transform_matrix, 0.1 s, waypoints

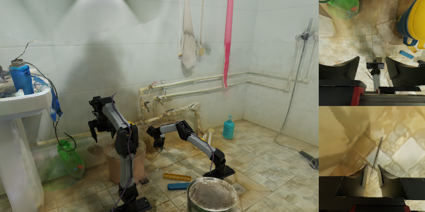R 569 -172 34, 49 -44 -75, -69 -72 -2, 32. L 274 353 402, 46 -1 -89, 0 -100 1, 87. Camera -817 584 958, 83 -45 -32, -48 -88 0
right matrix: 0.535 -0.691 0.486 0.569 -0.532 -0.722 -0.442 -0.172 0.657 -0.022 -0.754 0.034; gripper: 0.032
left matrix: 0.889 0.000 0.457 0.274 0.006 -1.000 -0.011 0.353 0.457 0.013 -0.889 0.402; gripper: 0.087

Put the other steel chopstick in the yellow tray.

right matrix: 0.560 -0.687 0.462 0.566 -0.534 -0.726 -0.433 -0.174 0.634 -0.004 -0.774 0.016; gripper: 0.033
left matrix: 0.889 0.000 0.457 0.274 0.006 -1.000 -0.012 0.353 0.457 0.013 -0.889 0.402
